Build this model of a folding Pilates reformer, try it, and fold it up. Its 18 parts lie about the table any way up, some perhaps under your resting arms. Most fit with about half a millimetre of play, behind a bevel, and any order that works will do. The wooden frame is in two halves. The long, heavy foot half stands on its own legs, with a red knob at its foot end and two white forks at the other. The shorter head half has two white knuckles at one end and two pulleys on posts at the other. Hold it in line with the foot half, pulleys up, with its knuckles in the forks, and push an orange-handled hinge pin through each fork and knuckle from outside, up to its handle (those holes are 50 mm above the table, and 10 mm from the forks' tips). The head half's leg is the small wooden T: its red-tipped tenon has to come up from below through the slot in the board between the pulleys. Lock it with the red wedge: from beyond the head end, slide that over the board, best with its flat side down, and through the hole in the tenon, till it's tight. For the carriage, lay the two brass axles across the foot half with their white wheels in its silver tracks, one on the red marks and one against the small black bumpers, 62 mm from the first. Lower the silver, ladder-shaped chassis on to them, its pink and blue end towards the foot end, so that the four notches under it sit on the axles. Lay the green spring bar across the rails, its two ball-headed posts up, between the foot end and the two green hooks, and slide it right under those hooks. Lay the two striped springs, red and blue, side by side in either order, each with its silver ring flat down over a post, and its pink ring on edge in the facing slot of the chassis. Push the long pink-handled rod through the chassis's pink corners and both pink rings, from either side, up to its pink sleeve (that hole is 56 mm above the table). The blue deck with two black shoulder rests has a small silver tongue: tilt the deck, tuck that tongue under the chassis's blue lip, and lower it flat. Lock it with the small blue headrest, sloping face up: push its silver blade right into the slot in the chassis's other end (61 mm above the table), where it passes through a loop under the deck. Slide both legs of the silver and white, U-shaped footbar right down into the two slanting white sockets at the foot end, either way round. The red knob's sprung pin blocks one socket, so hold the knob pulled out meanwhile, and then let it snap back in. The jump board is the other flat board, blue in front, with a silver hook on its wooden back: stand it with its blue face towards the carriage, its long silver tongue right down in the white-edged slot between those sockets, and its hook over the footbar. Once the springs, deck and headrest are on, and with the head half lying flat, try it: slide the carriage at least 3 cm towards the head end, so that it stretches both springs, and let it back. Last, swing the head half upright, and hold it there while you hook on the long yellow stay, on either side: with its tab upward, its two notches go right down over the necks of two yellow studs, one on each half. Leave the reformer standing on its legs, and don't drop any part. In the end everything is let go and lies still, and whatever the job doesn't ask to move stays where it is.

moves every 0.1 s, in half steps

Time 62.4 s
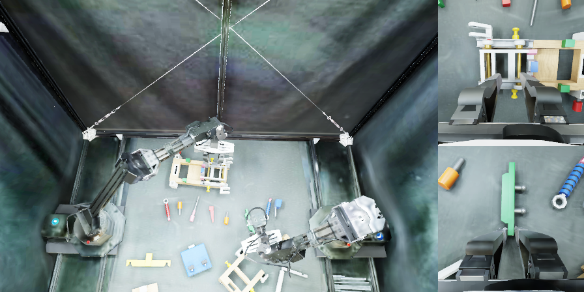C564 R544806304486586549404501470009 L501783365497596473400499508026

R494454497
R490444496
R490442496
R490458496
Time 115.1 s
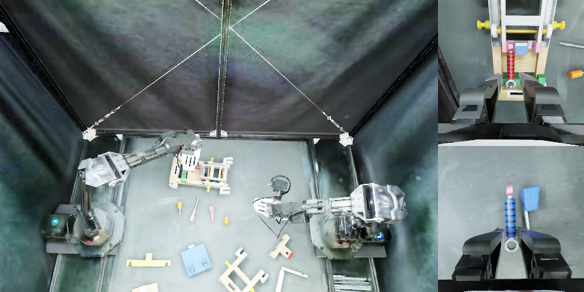C564 R560798325509596526404501529013 L482785369496600501491501400023

hold
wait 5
L497508472487506499500
L494516446472514497500
L490520428462516496500
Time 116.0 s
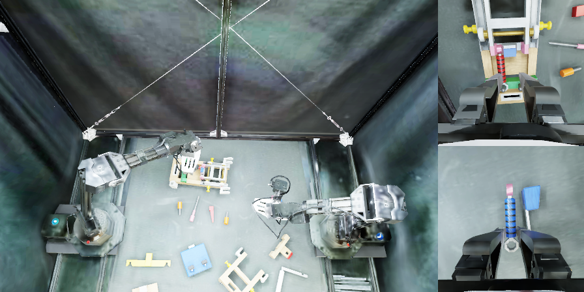C564 R560798324509596526404501529013 L482786363498600492484491402023

L490518422459516496500
L490514425459514493507
L492510426459514490507
L492508426459514490500
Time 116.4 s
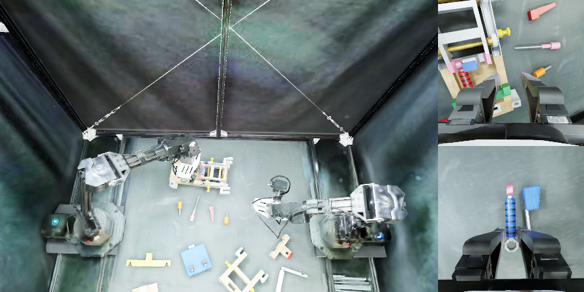C564 R560798324509596526404501529013 L482788349501595469472470409030

L494502429459512487500
L496498431458510486500
L499494434459510484500
L500488438459510482500
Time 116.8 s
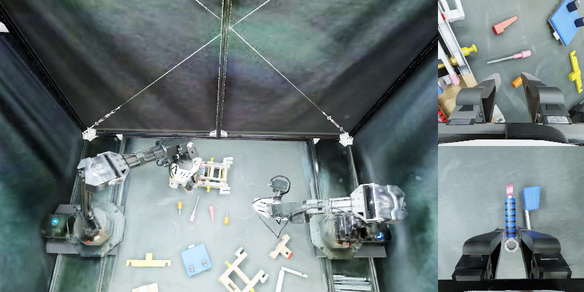C564 R560798324509596526404501529013 L482786337506585448459454421030

L501486439460508480500
L503482443460506480500
L504480445460506477500
L506474449462504476500
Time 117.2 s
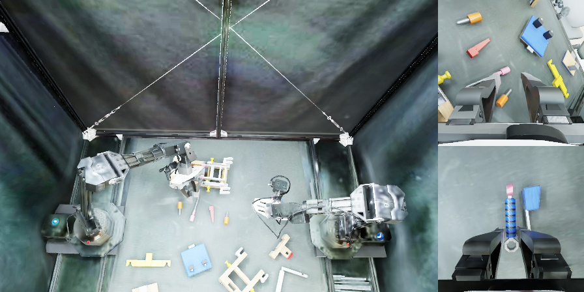C564 R560798324509596526404501529013 L484782327514570430446446435030

L507472453462502476500
L510470459463500475500
L511468463463498472500
L513466470465496470500
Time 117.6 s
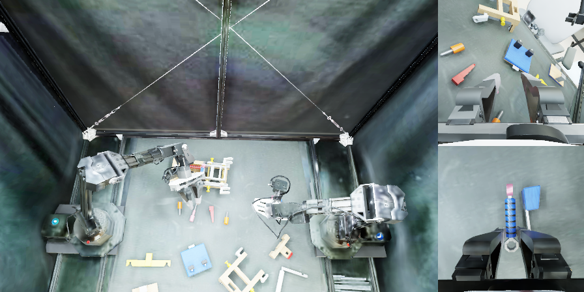C564 R560798324509596526404501529013 L486775320523552418434446447030

L511464475465494470500
L511462480467492470500
L513460484469490469500
L514460492470488467500
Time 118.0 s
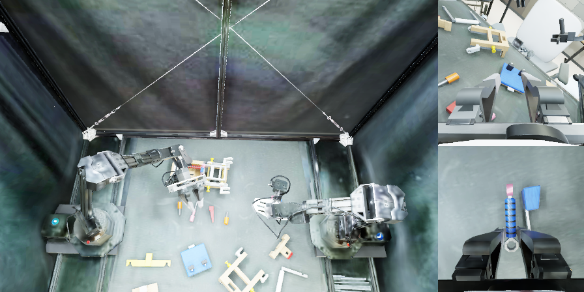C564 R560798324509596526404501529013 L489768316534532411424453454030

L516458496470488467500
L514458500472486466500
L513460504473484467500
L511460511475480466500
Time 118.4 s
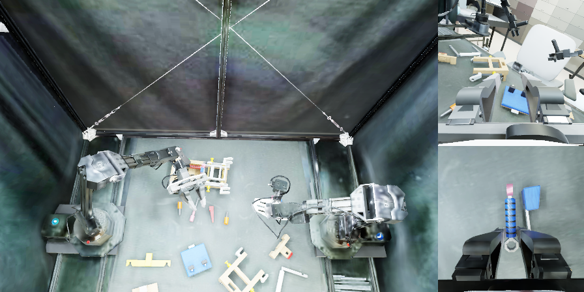C564 R560798324509596526404501529013 L491760315544511411418466455030

L511460517476478467500
L511462523477476466500
L510462524479476467500
L506478520484482482500
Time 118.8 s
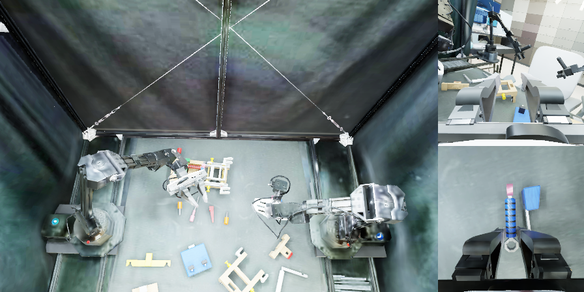C564 R560798324509596526404501529013 L493753318554492417417479448030

L504492513490490493500
L501502510493494499500
L500504508493496501500
L499504507494498503500
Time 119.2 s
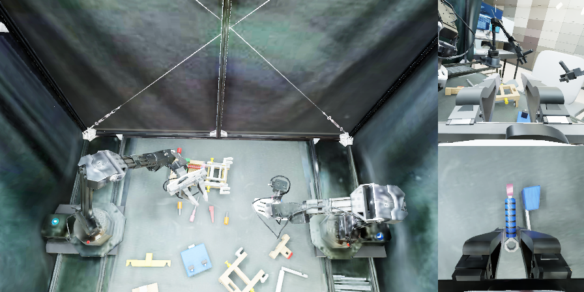C564 R560798324509596526404501529013 L494752318556489418418480447030

L499504507494498503500
L499504504
L500502503
hold
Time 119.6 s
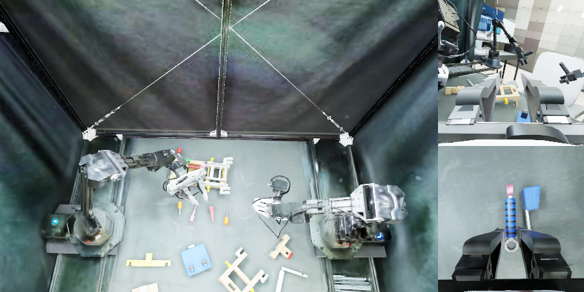C564 R560798324509596526404501529013 L493752319557488418418479446030

hold
R511468506504502501490
R521438513508504500490
R525414528521504496490
